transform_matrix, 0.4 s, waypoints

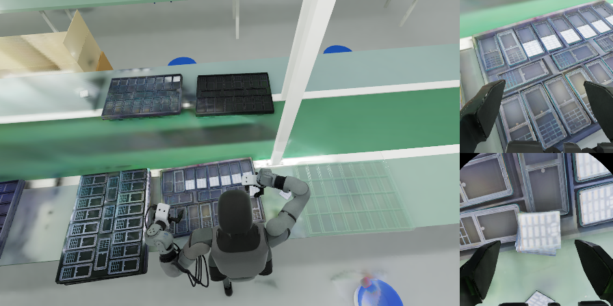R 268 -106 64, 2 17 -98, 99 -12 -1, 79. L 155 285 160, 77 -28 -57, -33 -94 2, 82. Camera -150 19 1161, 50 0 -87, -5 -100 -3
right matrix: 0.117 0.993 0.015 0.268 0.978 -0.117 0.174 -0.106 0.175 -0.005 -0.985 0.064; gripper: 0.079
left matrix: 0.538 -0.334 0.774 0.155 -0.177 -0.943 -0.283 0.285 0.824 0.016 -0.566 0.160; gripper: 0.082

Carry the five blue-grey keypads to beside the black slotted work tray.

right matrix: 0.124 0.992 0.021 0.269 0.978 -0.126 0.168 -0.109 0.169 0.000 -0.986 0.062; gripper: 0.080
left matrix: 0.538 -0.334 0.774 0.155 -0.177 -0.943 -0.283 0.285 0.824 0.015 -0.566 0.160
